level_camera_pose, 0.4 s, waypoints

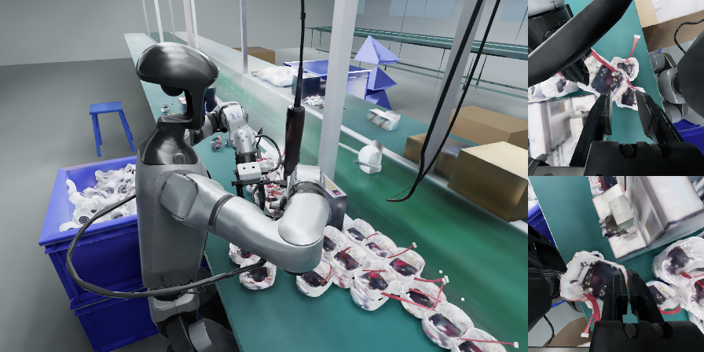R 56 464 573, -12 84 52, 99 16 -4, 6. L -25 428 586, 16 84 -53, -98 8 -16, 32. Camera 583, 0 50 87, 100 0 0
R514616393488584552599516496006 L494607396516584447402508484032

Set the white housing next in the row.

R513622369466580549590513542000 L487606429516588456407499464032
